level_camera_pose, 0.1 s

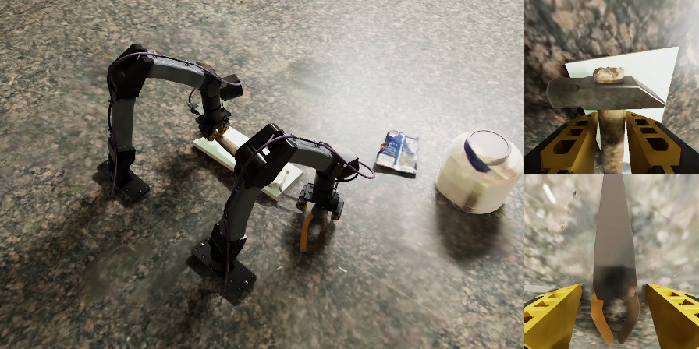R 177 1154 817, -1 100 0, 94 1 -33, 77. L -153 1114 1107, 2 100 1, 74 -2 68, 31. Camera 1172, 0 77 64, 100 0 0
R544789454499600500594501467077 L462779527502600501574498568031

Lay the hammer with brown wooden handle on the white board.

R545789455500600500594500467077 L462784527499600500574500567000
